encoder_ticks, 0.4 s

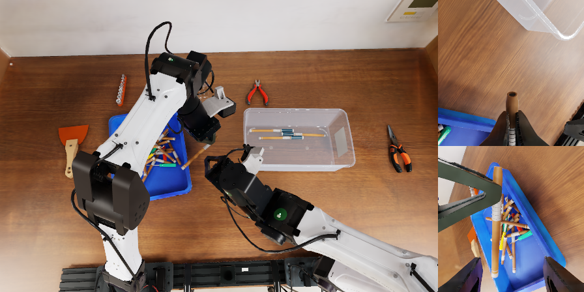R joints 54 75 42 -5 15 87, 259 32 171, 65 47 -59, -33 -52 -79, 47. L joints -24 118 112 -86 22 28, 333 40 164, -21 -32 -92, -73 -57 37, 6. Camera 67 30 794, 37 -2 -93, -3 -100 1
2664,2896,2531,1990,2213,3039,47,1777,3393,3325,1070,2297,2370,6

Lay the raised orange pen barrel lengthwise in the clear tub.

2658,2920,2537,2021,2209,3044,46,1777,3393,3326,1070,2297,2370,0
